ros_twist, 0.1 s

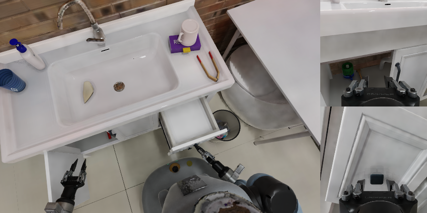R 214 -141 348, 91 40 -15, 0 -36 -93, 50. L 335 414 470, 81 -31 -49, -36 -93 0, 36. Camera 201 73 1339, 28 -10 -95, -34 -94 0

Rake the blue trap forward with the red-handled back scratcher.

right_twist: {linear: {x: 0.000, y: 0.000, z: 0.000}, angular: {x: 0.00, y: 0.00, z: 0.00}}
right_gripper: {position: 0.050}
left_twist: {linear: {x: 0.006, y: 0.016, z: -0.137}, angular: {x: 0.07, y: 0.07, z: 0.20}}
left_gripper: {position: 0.036}
